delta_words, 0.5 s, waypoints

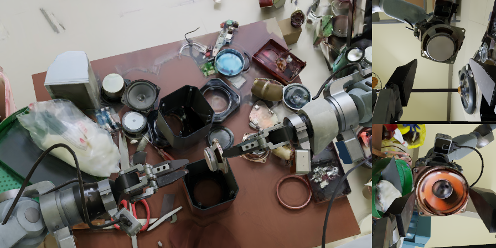R 68 803 249, -94 0 -35, 8 -97 -24, 64. L -5 802 225, 94 1 35, 0 100 0, 62. Camera 1025, 0 93 36, 100 0 0

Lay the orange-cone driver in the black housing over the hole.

R right 1 up 1 away 1 tipaway 0 close 14 L right 34 up 1 away 9 cw 1 open 1
